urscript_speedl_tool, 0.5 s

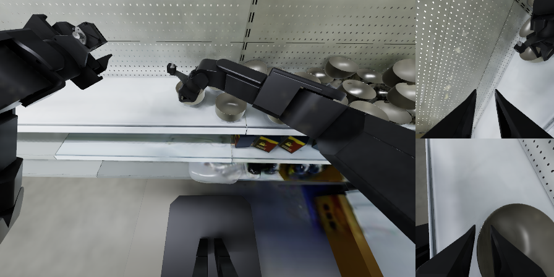R -107 378 417, -59 79 19, 27 -2 96, 27. L -247 145 320, 16 23 96, 38 88 -28, 33. Base. Camera 428, 0 87 49, 100 0 0

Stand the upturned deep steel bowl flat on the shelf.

speedl(in_tool([-0.004, -0.006, 0.005, 0.02, 0.01, 0.00]), a=5) # right
rq_move(255) # right
speedl(in_tool([0.000, 0.000, 0.000, 0.00, 0.00, 0.00]), a=5) # left
rq_move(170) # left
set_base([0.000, 0.000, 0.000])
